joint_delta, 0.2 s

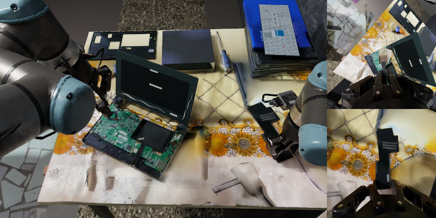R joints 72 -87 143 -146 -90 -215, 363 -280 10, 0 0 -100, 29 -96 0, 55. L joints 63 -103 128 -126 -96 115, 407 207 181, 11 -18 -98, 60 -78 21, 19. Camera 1 4 716, 59 7 -81, 4 -100 -6

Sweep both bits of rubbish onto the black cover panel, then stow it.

R500500500500500500460 L491601480446297350481
